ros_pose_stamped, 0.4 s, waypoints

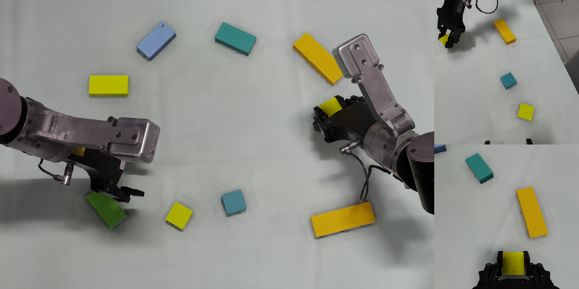R 411 -158 29, 55 32 -77, 49 -87 -1, 30. L 305 124 89, -10 -54 -84, -98 18 0, 53. Camera 149 2 865, 24 2 -97, 0 -100 -2
right_pose: {position: {x: 0.4109, y: -0.1577, z: 0.0285}, orientation: {x: -0.912, y: -0.235, z: -0.325, w: 0.091}}
right_gripper: {position: 0.0297}
left_pose: {position: {x: 0.3047, y: 0.1238, z: 0.0891}, orientation: {x: 0.612, y: -0.737, z: 0.184, w: 0.220}}
left_gripper: {position: 0.0534}

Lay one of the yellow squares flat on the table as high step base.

right_pose: {position: {x: 0.4105, y: -0.1104, z: 0.0449}, orientation: {x: -0.842, y: -0.422, z: -0.301, w: 0.150}}
right_gripper: {position: 0.0000}
left_pose: {position: {x: 0.2724, y: 0.0958, z: 0.0743}, orientation: {x: 0.491, y: -0.831, z: 0.133, w: 0.226}}
left_gripper: {position: 0.0522}
